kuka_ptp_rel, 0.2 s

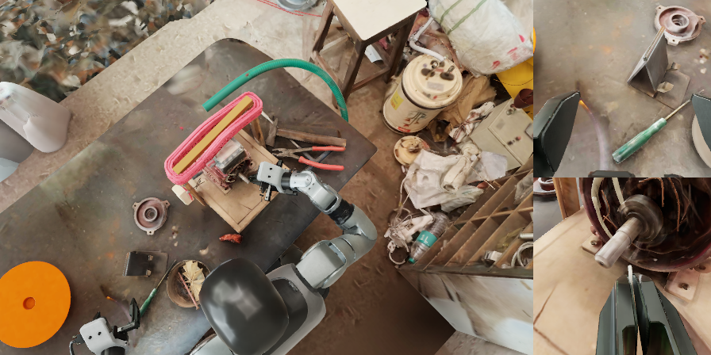R joints -4 -42 -16 -33 32 45 38, 276 -171 86, 69 54 -48, 61 -79 -1, 2. L joints -6 48 53 -42 2 86 -82, 223 288 141, 76 -28 -59, -32 -95 3, 82. Camera 66 -58 1008, 20 -15 -97, -64 -77 -1

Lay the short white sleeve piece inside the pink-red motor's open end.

R: PTP_REL {A1 0.13, A2 0.03, A3 0.04, A4 -0.01, A5 -0.03, A6 -0.13, A7 0.02}
R: GRIP(0.0)
